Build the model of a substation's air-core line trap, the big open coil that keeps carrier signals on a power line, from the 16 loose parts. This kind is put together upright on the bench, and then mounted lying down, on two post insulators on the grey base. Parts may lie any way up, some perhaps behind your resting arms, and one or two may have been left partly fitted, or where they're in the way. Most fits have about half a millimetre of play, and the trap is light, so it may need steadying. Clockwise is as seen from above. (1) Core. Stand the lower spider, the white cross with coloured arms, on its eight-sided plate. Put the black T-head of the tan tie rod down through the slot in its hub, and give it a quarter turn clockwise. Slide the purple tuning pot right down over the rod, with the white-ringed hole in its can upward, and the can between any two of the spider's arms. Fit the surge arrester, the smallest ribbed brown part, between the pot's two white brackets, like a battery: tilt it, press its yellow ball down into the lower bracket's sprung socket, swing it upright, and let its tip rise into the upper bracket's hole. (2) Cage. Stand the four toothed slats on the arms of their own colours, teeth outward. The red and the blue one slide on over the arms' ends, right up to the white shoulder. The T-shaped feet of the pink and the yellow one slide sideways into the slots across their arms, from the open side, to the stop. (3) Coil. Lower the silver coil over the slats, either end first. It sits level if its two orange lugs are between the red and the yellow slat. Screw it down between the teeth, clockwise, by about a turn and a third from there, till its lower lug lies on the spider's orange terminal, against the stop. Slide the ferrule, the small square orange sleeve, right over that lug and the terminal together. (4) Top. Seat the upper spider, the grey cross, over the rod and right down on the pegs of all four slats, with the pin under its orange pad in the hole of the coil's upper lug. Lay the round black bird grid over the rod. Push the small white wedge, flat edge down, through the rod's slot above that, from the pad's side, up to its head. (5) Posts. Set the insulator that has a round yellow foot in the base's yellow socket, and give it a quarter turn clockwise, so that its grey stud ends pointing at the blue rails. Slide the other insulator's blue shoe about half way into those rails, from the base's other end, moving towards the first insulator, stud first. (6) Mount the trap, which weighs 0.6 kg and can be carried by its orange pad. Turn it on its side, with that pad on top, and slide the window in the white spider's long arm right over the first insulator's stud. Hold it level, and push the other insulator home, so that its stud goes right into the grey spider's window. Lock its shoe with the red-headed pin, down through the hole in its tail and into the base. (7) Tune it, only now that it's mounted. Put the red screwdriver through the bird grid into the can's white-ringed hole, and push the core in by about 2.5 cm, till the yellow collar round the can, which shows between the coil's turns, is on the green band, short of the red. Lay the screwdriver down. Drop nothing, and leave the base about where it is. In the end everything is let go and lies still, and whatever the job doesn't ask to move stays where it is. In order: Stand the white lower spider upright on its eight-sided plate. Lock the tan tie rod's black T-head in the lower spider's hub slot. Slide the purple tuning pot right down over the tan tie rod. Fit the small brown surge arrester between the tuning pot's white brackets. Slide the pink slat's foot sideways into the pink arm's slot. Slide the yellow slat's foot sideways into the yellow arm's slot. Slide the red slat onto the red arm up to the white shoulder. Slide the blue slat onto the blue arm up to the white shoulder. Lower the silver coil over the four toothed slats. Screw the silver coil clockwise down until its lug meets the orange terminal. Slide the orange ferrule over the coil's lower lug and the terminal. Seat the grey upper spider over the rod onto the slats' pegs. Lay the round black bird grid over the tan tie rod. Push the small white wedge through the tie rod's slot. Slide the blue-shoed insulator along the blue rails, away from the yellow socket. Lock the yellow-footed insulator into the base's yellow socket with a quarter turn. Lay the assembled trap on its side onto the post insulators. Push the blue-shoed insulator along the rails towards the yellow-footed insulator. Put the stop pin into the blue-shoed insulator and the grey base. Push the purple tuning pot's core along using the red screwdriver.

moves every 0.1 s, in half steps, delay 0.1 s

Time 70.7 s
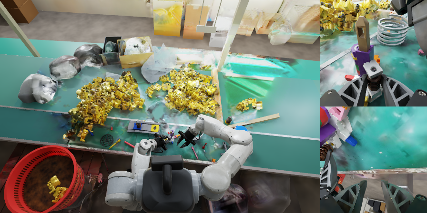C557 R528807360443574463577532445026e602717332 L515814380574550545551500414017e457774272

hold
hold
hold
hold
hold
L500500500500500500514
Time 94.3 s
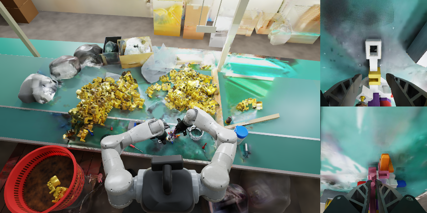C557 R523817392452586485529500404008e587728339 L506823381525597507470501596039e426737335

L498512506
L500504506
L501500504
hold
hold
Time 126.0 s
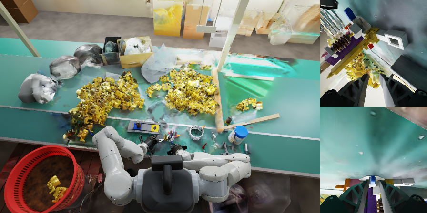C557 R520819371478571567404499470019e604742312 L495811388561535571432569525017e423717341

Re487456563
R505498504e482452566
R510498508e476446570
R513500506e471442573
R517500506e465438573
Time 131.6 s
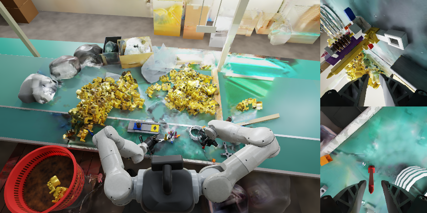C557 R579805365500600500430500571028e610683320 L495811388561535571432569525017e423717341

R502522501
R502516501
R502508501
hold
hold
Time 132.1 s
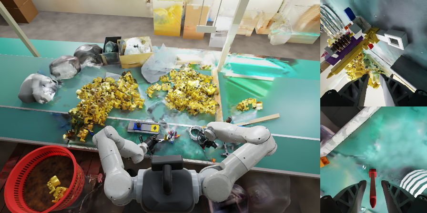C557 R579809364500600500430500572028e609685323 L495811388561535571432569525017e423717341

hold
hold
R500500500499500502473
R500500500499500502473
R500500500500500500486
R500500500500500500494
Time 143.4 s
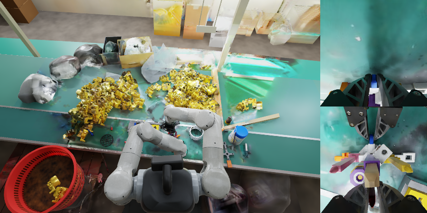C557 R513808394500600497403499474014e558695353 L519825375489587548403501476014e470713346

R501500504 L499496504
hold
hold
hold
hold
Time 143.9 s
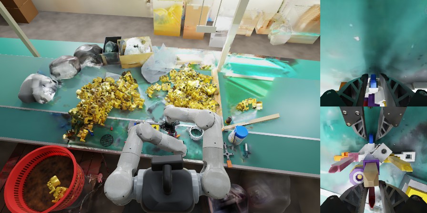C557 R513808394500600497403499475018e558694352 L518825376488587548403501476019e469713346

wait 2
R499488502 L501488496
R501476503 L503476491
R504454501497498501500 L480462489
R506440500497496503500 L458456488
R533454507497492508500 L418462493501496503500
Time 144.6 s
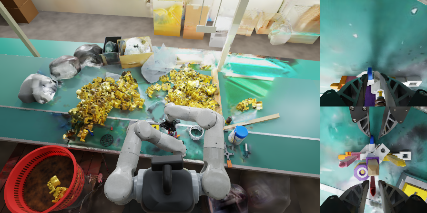C557 R514802394499600496403498474018e561692352 L516819374489587549403501476019e466709347

R558476509496490511500 L391470499503494503500
R583502511494490517500 L373478506503494503500e406468504
R589518511493486521500 L372482505503494503500e404472497
R574550506491488520500e547542491 L370486505505492504500
R549572504494488519500e515550501 L372486505505492504500
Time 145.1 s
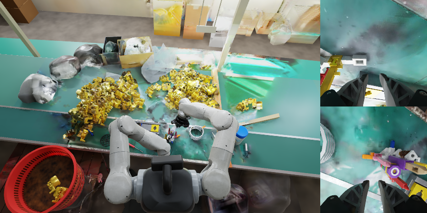C557 R530800398485598492409483463018e577693348 L486813375483585550405499469019e445699347

R538572500496490511500 L371486507505490504500
R530562499495496509500 L370486509505490504500
R515542501498498506500 L370488511505490504500
R511528499499498502500e478508508 L368488510507490504500
R503514499e476492509 L370488511507490504500
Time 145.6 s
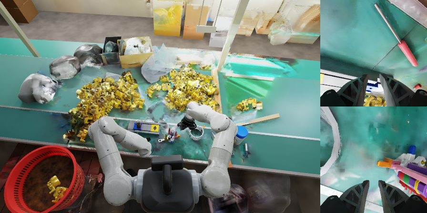C557 R537813398475596487413472458018e578703349 L452810377476582553408498461019e424692341

R508506501 L368490510507490504500e420484448
R504500501 L370490511508490503500e422488444
L368490510508490503500
L368488517507490504500
Re482488504 L366490516507490504500
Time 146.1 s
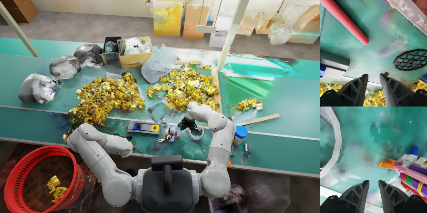C557 R538814399476596487414473458018e575701350 L418808379469578555412498453019e405688328

Re479486506 L366488516509490503500
R504500499 L364490515508490503500
L365492518507492504500
L365490520507492504500
L378496518507494504500
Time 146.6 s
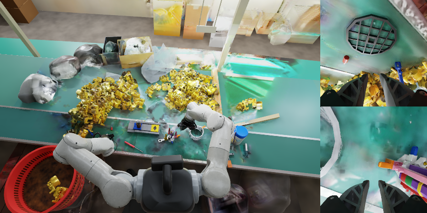C557 R538814398476596487414473458018e573700350 L384806383463574557416499446019e395688316

Re480490504 L391498518508494503500
Re479488506 L418512517
R506500502 L439520519
L466518518
L482516511
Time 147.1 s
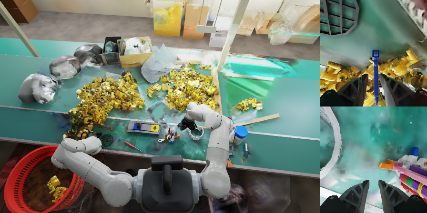C557 R538814398476596487414473458018e571699351 L363809387461571558417500444019e392693313

L496508507
L499502504
L501498504
hold
hold
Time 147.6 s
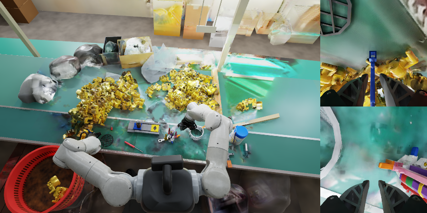C557 R538815398476596487414473458018e570699351 L362811388460571558418500443019e392695314

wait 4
L496510507500500500509
L494520513500500500509
L486534516499500502505
L482542521
L483536518
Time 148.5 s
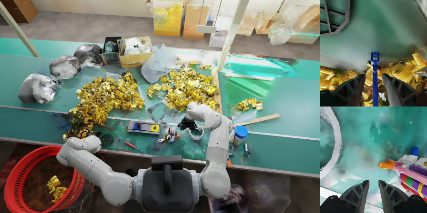C557 R538814398476596487414473458018e570699351 L360815392460571558417500443027e394699317

L485526512
L490518509
L494514506
L496508501
L497504497
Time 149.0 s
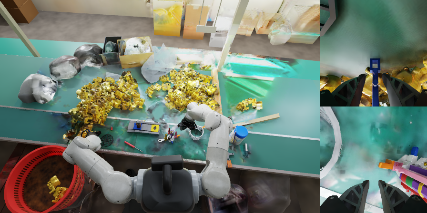C557 R538814398476596487414473458018e570699351 L358820395460571558418500443027e396706320

hold
hold
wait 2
L501502498500500500473
L500500500500500500473
L500500500500500500486
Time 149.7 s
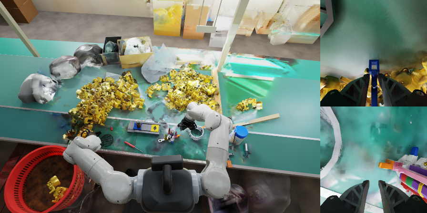C557 R538814398476596487414473458018e570699351 L358821395460571558417500444011e396706320

L500500500500500500493
L500500500500500500493
L500500500500500500493
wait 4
L500486500
L502472501
L529464495
L559464488500502500494
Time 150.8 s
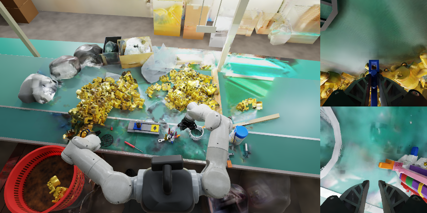C557 R538814398476596487414473458018e570699351 L358817395460571558418500443007e395703320

L601476483501506498494
L622486478499506497493
L640496473497508497493
L639496475498510499494
L640500473498510499494
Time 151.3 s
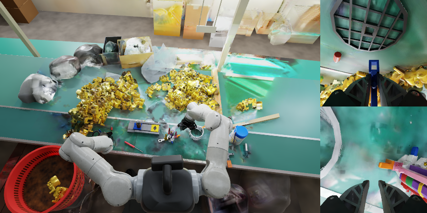C557 R538814398476596487414473458018e570699351 L385812390462571560415500447007e398695322

L641500476499510497493
L641506471499512497493
L639506471498512499494
L637506470496510499493
L636506472496510499493e554526541
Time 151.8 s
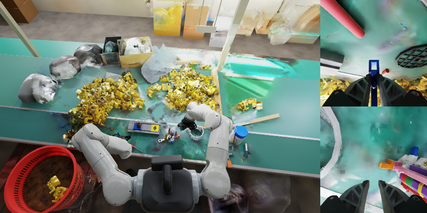C557 R538814398476596487414473458018e570699351 L421812384468571563411500455007e410695333

L634506471498510499493e558532541
L636506472501510498493
L636506472500512500493
L636506472498512499493
L635506474498510499493e585538524
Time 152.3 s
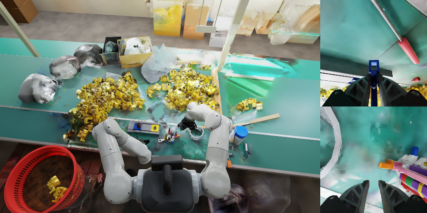C557 R538814398476596487414473458018e570699351 L456813377474571565407500463007e430702344

L632506477500508500493e583542517
L632506477500508500493
L634506478500510500493
L632506479500508500493
L630506478502506501493
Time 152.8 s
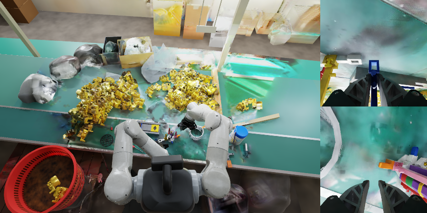C557 R538814398476596487414473458018e570699351 L491814371480572567404500471007e454711348

L617508485503506499493
L606510487e566538480
L578514495500502500493e547538480
L563518500
L531518508
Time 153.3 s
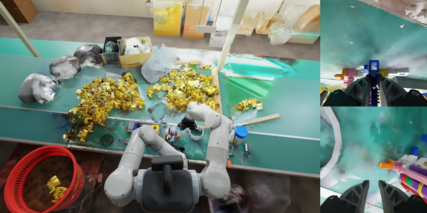C557 R538814398476596487414473458018e570699351 L518817368483571568403500475008e473719344

L509516510
L497510508
L497504503
hold
hold
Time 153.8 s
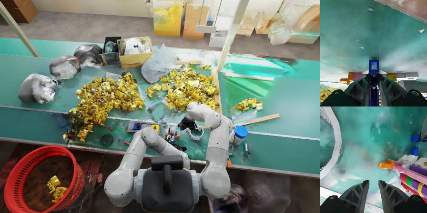C557 R538814398476596487414473458018e570699351 L520819369483571568403501475008e475722342

hold
R499500497497508501514 L497502508
R499500496496516501514 L495500515
R501498490491532501508 L496498511
R500496487487546502500 L501498504
R500496487481558500500e503488499
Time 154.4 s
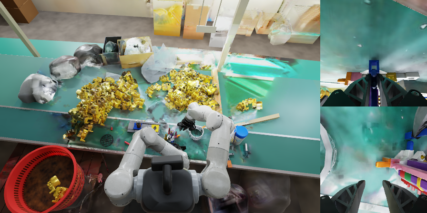C557 R538814398473595488408470476031e572698350 L520820371483571568403500475008e474722343

R501496485478566501500e498486499
R505496485475566498500 Le492512499
R507498485473566499500 Le492512499
R504498487472568501500
R505498485470570501500
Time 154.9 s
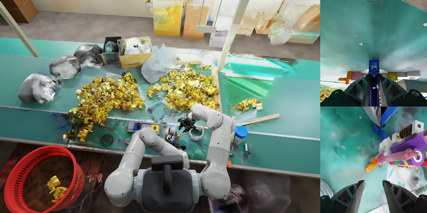C557 R537813395463592487414471541031e573696350 L520820371483571568403500475008e473723343

R503498484468568500500
R501500485468566500500
R501504485470558501500e528512491
R499506485474550502500e528516491
R493506489478540501500
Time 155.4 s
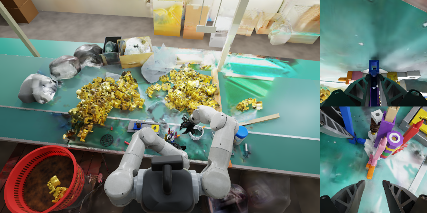C557 R538813392455588487454490588031e577697349 L520819371483571568403500475008e473723343

R494506492483530501500
R493512496489520501500 Le494512498
R495516496493510502500 Le494512498
R492518493
R491518495
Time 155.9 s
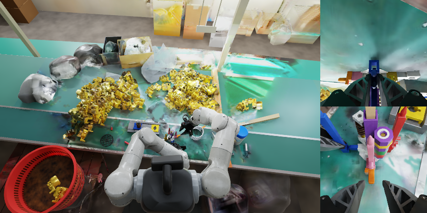C557 R536815391452587487474500596031e579700348 L520819371483571568403500475008e472724343

R492512497
R496504499
hold
hold
hold
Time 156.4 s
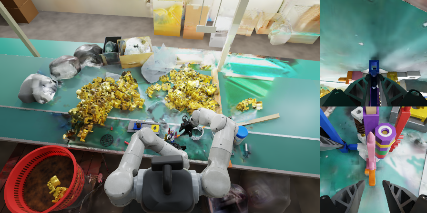C557 R536817390452587487474500597031e578702349 L520819371483571568403500475008e472724343

R492508497500502500500
R487518494
R485528489
R486532491
R491524497
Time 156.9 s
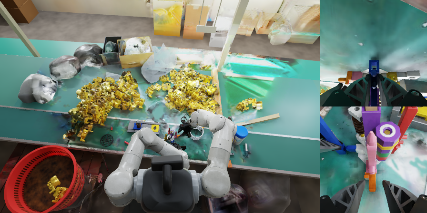C557 R533821390452587487475500597031e576704349 L520819371483571568403500475008e472724343

R492516497
R496508499
hold
hold
hold
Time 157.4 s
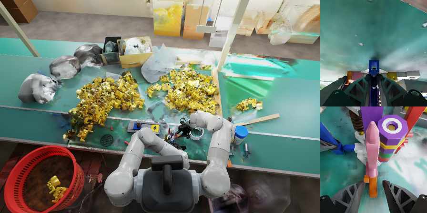C557 R532824389452587487475500597031e575706350 L520819371483571568403500475008e472724343

R500500500500500500469
R500500500500500500469
R500500500500500500483
R500500500500500500490
R500500500500500500490
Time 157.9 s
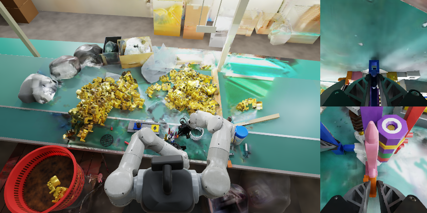C557 R532824389452587487475500597012e575706350 L520819371483571568403500475008e472724343

R500500500500500500490
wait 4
R500502500 L499500502499498502493
L496500505
L498500506
L498500506
L499500508
L499500508
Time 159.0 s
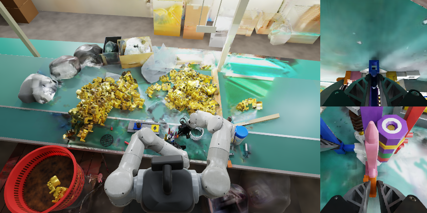C557 R532824389452587487475500597012e575706350 L519819372482571568403499475008e472724343

L497498508
L497500508
L496500511
L496500513
L495500515
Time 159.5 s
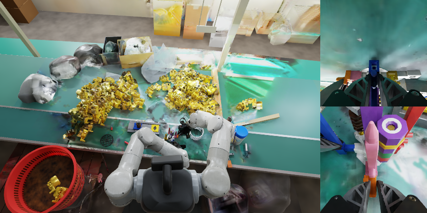C557 R532824390452587488475500597012e575706350 L519819373482572567403500475008e471724343

R501502496 L494500517
R499502496 L494500519
R499502496 L491500520
R500502494 L490500522
R498502493 L489500521
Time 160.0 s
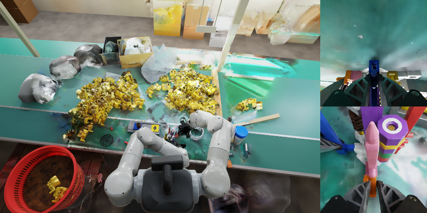C557 R532824390452587488475499597012e575706350 L520819375483572567403500475008e470724343

R499502491 L489500520
R499502489 L490500518
R498502489 L490498518
R498502489 L490498518
R498502489 L490500518
R498502489 L490500516
R498502489 L490500516
R498502489 L490500516
R498502489 L490500516
R498502489 L490500516
R498502489 L490500516
R498502489 L490500516
R498502489 L490500516
R498502489 L492500510
R498502489 L494500504
R498502489 L496500499
R498502489 L498500493
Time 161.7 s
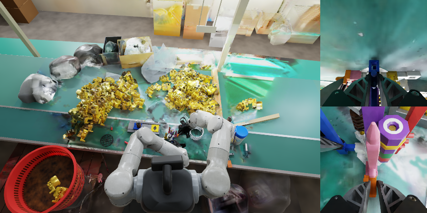C557 R532824391452587489476499597012e575706350 L519819375482572567403500475008e470724343

R499502489 L502502488497500501493
R500502494 L504502487
R499502496 L503502491
L502502494
hold
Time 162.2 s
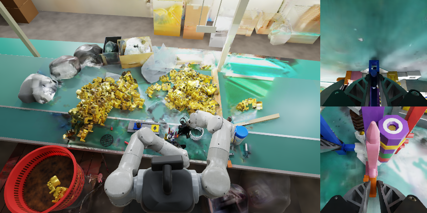C557 R532824390452587487475500597012e575706350 L520819373482572567403499475008e471724343

hold
L499498496502502501493
L500498494504504501493
L498496499
L497496508
L496498511
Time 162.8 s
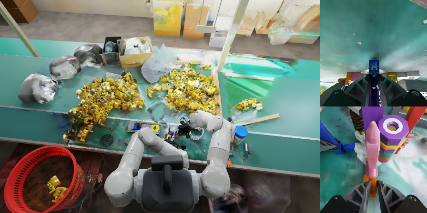C557 R532824390452587487475500597012e575706350 L520819372483571568403499476008e471724343

L498498512
L498498512
L498498512
L496498511
L495498515
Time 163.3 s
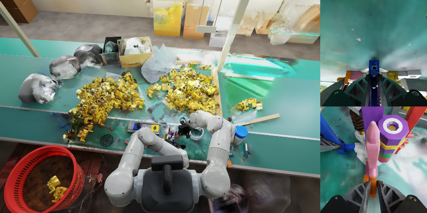C557 R532824390452587487475500597012e575706350 L519819373483571568403499477008e471724343

L494498517
L493498521
L492498525
L490498528
R499502496 L490498528
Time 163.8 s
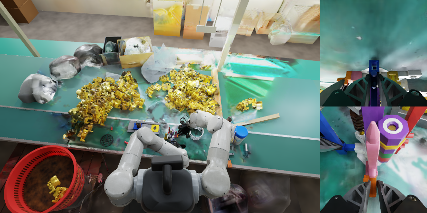C557 R532824390452587488475499597012e575706350 L519819374483572567403499477008e470724343

R500502494 L490498528
R499502491 L489498526506498500493
R499502489 L490498524506498500493
R498502489 L491498520
R498502489 L492498518
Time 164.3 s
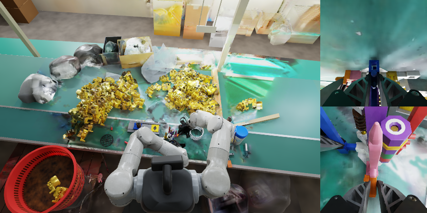C557 R532824391452587489476499597012e575706350 L519819376483572568403499476007e470724343

R498502489 L492498518
R498502489 L494498519
R498502489 L494498519
R498502489 L492498518
R498502489 L492498518
R498502489 L494498517
R498502489 L494498517
R498502489 L492498518
R498502489 L492498518
R498502489 L493498515
R498502489 L494498511
R498502489 L496498505
R498502489 L498500499501500503493
R498502489 L500500494
R497502491 L501500492
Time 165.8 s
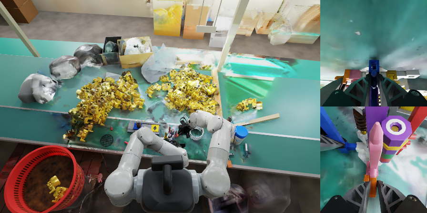C557 R532824391452587488475499597012e575707350 L519819375482571568403499476007e470724343

R498502493 L501502490498500499493
R500502494 L503502491
R499502496 L502500494
hold
hold
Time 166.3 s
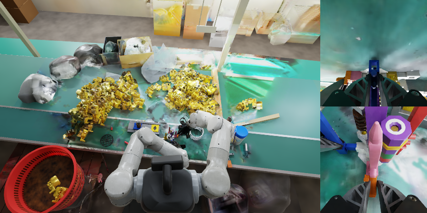C557 R532824390452587488475500597012e575707350 L519820374483571568403499476007e471724343

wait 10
L499498497500502500493
L497498495501504498493
L496498501
L496500507
L499500510
